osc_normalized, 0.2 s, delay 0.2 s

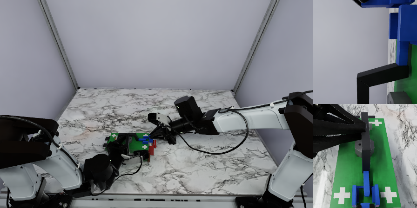R 218 11 139, 1 87 -50, 100 -1 0, 7. L 210 117 140, 97 -25 0, 0 1 -100, 9. Camera -175 -1 643, 76 0 -65, 1 -100 1

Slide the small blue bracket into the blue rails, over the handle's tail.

[0.001, 0.007, 0.000, 0.017, 0.004, 0.010, 1.00, 0.000, 0.000, 0.000, 0.000, 0.000, 0.000, 1.00]
